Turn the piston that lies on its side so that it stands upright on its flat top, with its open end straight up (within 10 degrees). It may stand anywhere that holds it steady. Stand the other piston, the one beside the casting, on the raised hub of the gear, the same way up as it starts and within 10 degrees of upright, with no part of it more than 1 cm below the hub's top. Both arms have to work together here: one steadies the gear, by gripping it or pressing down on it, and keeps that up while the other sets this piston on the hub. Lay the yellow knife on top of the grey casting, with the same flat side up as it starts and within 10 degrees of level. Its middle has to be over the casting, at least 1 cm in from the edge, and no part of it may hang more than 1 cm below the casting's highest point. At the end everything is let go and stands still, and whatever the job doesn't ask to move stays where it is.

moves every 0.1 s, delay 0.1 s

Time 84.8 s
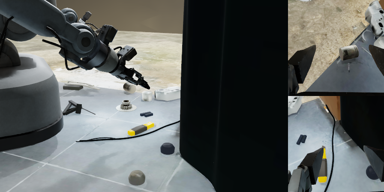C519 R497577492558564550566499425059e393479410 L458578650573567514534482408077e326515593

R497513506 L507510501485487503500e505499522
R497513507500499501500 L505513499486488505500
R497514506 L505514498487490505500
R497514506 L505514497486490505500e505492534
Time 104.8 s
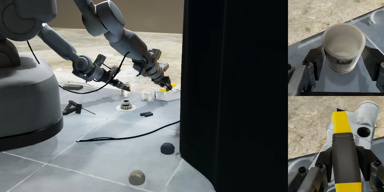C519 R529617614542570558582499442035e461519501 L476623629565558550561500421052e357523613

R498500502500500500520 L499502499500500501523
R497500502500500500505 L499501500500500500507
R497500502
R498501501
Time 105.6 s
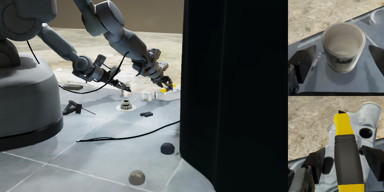C519 R529617615542570558581499442057e461519500 L476623629564558550561500421076e357522614

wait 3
R493481491501498500500 L493485495500501501500
R486462481501496500500 L486469489499503502500
R482465477502492499500 L490461484499504501500
R478474482504488499500 L496462481499504500500
R483488487502491500500 L500474485499503500500
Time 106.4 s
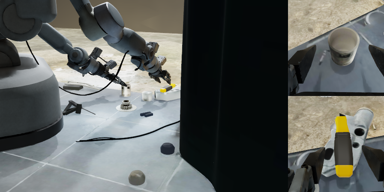C519 R524606607537569562586499449057e462520485 L471613625564560547558502419076e350519618

R485497481502490500523 L504486490498506502500
R478498480503486500523 L509493493498510504500
R484503475501489499516 L510493497499508503500
R482502477502489499500 L514494496499508502500e503497507
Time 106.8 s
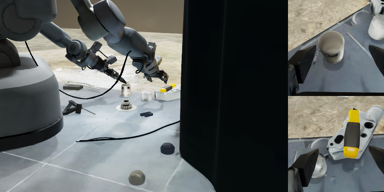C519 R517605600527567569593501463077e464518472 L472608621566564539550502413076e348515623

R476500478503486500500 L517498491498510504500e506498507
R482504475501489500500 L516496498499508503500
R483503475501489499500 L519494498499508502500
R476501476503486499500 L519498494499510504500
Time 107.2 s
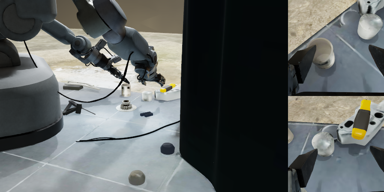C519 R510606591515564575598501479079e466514462 L477608618567568529538502408076e351514626

R483503477501489499500 L516497496499508503500
R484505478501488500500 L518497497499508503500
R479503480503484500500 L520500493499511505500
R478508475502487499500 L523498494499511505500
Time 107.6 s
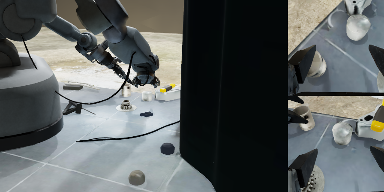C519 R500606584500561579600501499079e467511456 L483608614566573518525502403076e356513630

R477510476501491499500 L520497497499510504500
R473509480501492500500 L516498498499508503500
R483506487500495500500 L510499500500504502500
R487505490500496500500 L508499500500504502500
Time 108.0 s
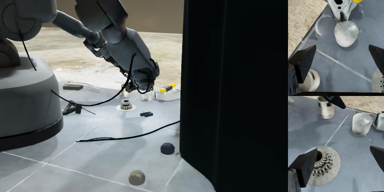C519 R492609576490559580599500512079e467510453 L490608612563577508512501401076e363512633

R486505492501496500500 L508500496499504502500
R485507491500496500500 L509498499500504501500
R488506492500497500500 L508499498500503501500
R492504494500497500500e494503497 L506499499500503501500
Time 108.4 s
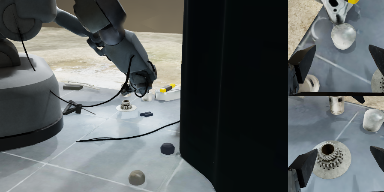C519 R486611574486558580598499518079e466510452 L492608610562579504506501400076e366512634

R493504494 L506498499
R496502497500499500500 L505498500500501500500
R495501498 L504499499500502501500e509495507
R495501497501498500500 L505499499e510494508
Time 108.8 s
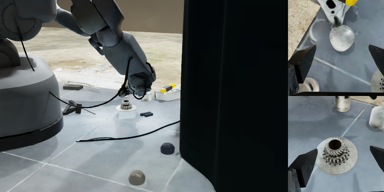C519 R483612572484558579598499521079e465511451 L493608609561580502504500400076e368511635

R493502496 L505498502500502500500
R496503497 L503499502
R498501498 L502499503
L501499502
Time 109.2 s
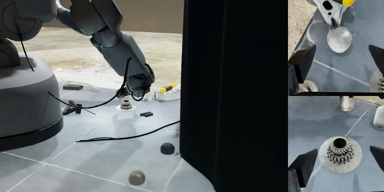C519 R481613571482558580597499522079e464511451 L494608609560580500501500400076e370510637

L501499501
L501499501
L501499501
L501499501
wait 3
R497512507 L506513501
R495522513500499499500 L511525501
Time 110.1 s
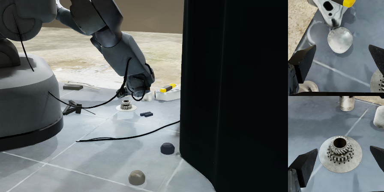C519 R481614571482558580597499522079e464511452 L495609609561580501501500400076e371510637

R493522513 L509526501
R497518510 L507522502
R500516509 L507519502
R499513510 L507517499
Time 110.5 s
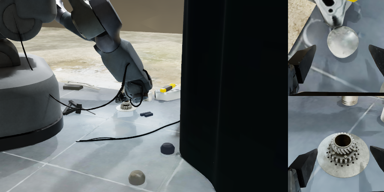C519 R479621576482558580597499523079e463515459 L499617610561580501501500400076e376513633

R499511508 L505514499
R500509506 L505510500
R500507506 L504508500
R500505505 L504507499
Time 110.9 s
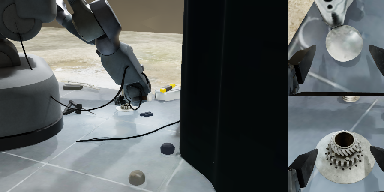C519 R478625578482558579597499523079e462517464 L501622610560580501502500400076e380515631

R500505505 L503507498
R500505505 L504507498
R500504505 L504507498
R500503504 L503505498
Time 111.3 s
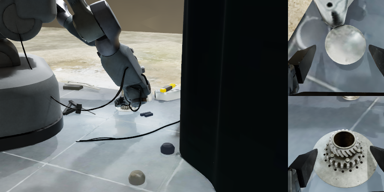C519 R478627580482558580597499523079e461518467 L502625610560580501502500400076e382515630

R500502503500500500460 L501503498501500500461
R500500502500500500460 L500501498501500500461
R500500501500500500470 L500500497500500500470
R500500501500500500488 L500500498500500500486
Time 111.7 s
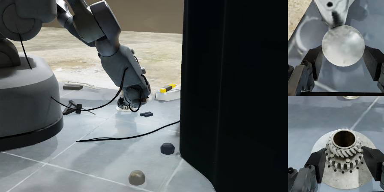C519 R478628580482558579597499523052e461519468 L503626611560580502502501400052e383516629

R500500501500500500488 L500500498500500500486
R500500501500500500488 L500500498499500500486
L500500498
hold
